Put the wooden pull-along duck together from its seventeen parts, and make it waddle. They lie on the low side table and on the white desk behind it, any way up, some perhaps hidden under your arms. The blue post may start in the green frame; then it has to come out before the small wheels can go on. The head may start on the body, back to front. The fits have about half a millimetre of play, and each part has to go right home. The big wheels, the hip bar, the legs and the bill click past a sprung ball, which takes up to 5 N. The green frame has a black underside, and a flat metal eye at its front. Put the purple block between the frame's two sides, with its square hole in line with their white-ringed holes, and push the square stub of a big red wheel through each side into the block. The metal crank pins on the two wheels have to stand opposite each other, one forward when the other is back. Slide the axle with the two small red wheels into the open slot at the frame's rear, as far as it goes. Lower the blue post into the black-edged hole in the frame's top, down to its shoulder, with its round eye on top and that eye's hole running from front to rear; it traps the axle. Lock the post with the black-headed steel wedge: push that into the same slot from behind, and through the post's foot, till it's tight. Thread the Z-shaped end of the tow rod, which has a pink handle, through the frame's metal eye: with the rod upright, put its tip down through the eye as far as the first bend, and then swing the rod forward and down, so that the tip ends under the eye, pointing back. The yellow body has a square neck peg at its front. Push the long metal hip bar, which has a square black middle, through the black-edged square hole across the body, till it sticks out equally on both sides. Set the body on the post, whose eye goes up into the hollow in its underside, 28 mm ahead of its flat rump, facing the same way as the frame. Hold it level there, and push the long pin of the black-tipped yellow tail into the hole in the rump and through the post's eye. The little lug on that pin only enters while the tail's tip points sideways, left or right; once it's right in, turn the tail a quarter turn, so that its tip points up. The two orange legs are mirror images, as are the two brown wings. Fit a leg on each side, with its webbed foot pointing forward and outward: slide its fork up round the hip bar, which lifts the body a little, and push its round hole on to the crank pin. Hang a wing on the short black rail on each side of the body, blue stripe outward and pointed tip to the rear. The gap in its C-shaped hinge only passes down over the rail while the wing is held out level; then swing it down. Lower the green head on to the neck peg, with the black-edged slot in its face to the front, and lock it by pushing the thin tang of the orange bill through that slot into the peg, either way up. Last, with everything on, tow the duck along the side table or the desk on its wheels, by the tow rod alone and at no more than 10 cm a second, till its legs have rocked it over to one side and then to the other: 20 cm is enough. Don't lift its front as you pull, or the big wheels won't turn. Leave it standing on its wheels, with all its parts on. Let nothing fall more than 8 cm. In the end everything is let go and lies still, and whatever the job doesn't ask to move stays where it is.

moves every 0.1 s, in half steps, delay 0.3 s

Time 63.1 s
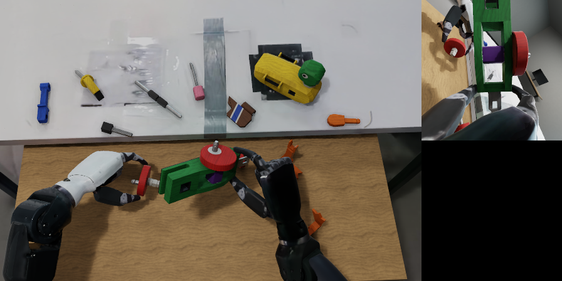C565 R513698326420519557520419554051e577702236 L465721326580559496519482597063e422708243

Re513492513 L508494499495500488490
Re513490513 L508494499495500488490
L510492495493500485490
L512494495491500483490
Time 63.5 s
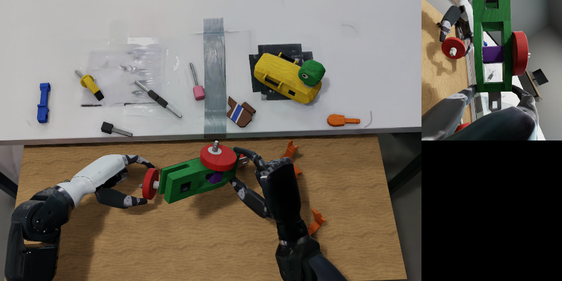C565 R514698326420518558521419555051e577701237 L469720324589545490517488598063e424709243

L512496495489500483490
L506498498493498490490
hold
hold
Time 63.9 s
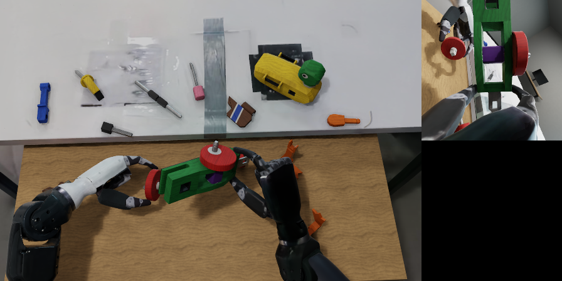C565 R513698326420519557520419554051e578701238 L471719323593535487517491598063e426709243

hold
hold
hold
hold
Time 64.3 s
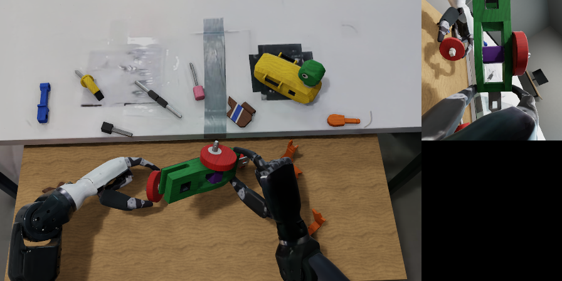C565 R514698326420519558520419554051e579700238 L471720323594532487516493598063e426709243

L510496493491500487490
L519494486482500473490
L527494484477500468490
L527496484477500468490
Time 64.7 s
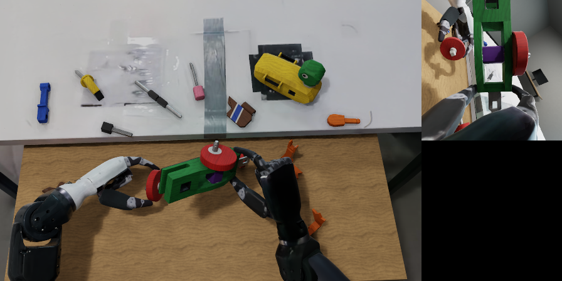C565 R514698327420519558520419554051e579700238 L472719323594531487516494599063e427709243

L527496484477500468490
L527498482475498468490e511506487
L527496482475498468490e511506485
Re507494510 L525500480476498472490
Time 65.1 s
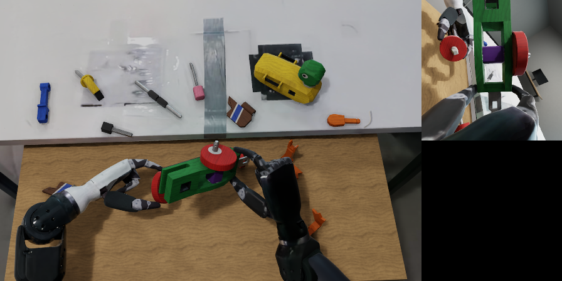C565 R514698327420519558520419554051e579700238 L476716321598508484515503599063e431710242

Re507494510 L525500482474498470490
L529498482473498468490
L529498480473498468490
L529496480476498470490
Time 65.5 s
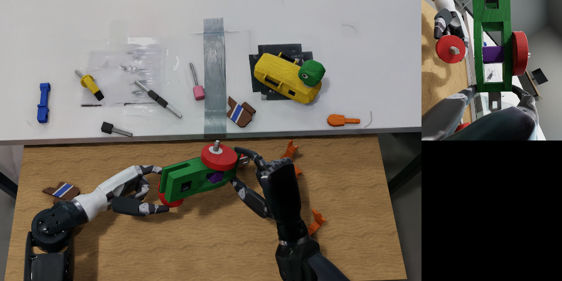C565 R514698326420518558521419555051e579700239 L481715318598485487516516598063e434712240

L529494480476496470490e522508474
L529492482474496470490e520506472
L527500480472496472490
L529498480474496472490
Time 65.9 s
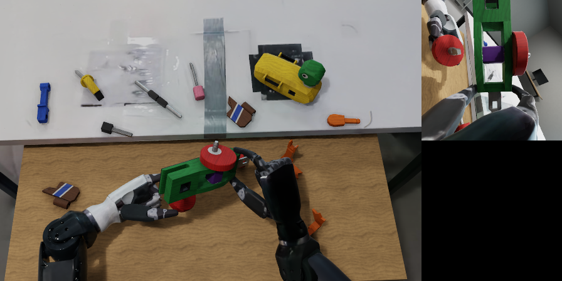C565 R513698326420519557520419555051e579700239 L486713315592462493519528594063e440713237

L531494480474496470490
L529494482474496470490
L528498478472496472490
L526506474472500478490e450502470
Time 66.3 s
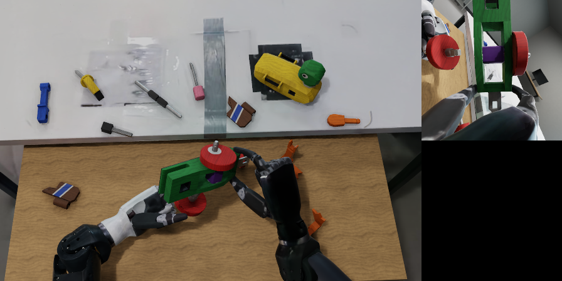C565 R513698326420519557520419554051e580700239 L491712312583444504523541588063e445714232

L522512472472500480490
L520508476474498480490
L515502483483498487490e485500481
L511498491494502496490e476498498
